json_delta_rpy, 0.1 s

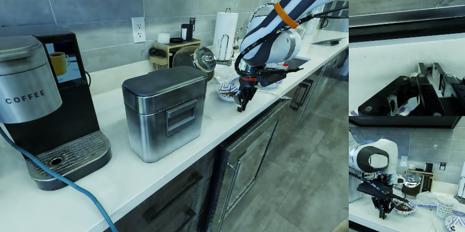R 541 2 13, 0 1 -100, -17 99 0, 17. Camera 85 572 401, 74 -40 -54, -47 -88 2

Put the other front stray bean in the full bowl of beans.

{"arm": {"position": {"x": 0.0, "y": -0.4, "z": 1.3}, "grip": 0.00}}
